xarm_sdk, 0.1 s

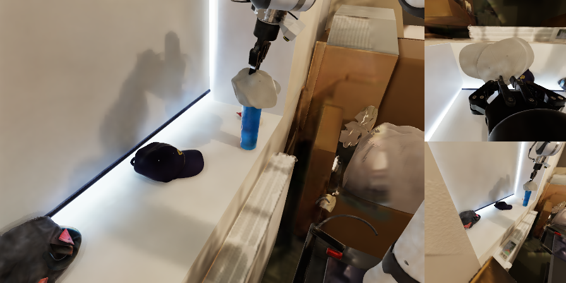R 526 -386 346, 20 -1 -98, 1 100 -1, 26. Camera 235 472 670, 38 -73 -57, -88 -47 0
arm.set_servo_cartesian([525.8, -386.1, 345.5, -179.6, 11.7, 179.8])
arm.set_gripper_position(251)

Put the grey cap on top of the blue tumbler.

arm.set_servo_cartesian([533.7, -411.4, 347.3, -180.2, 12.0, 180.5])
arm.set_gripper_position(3)
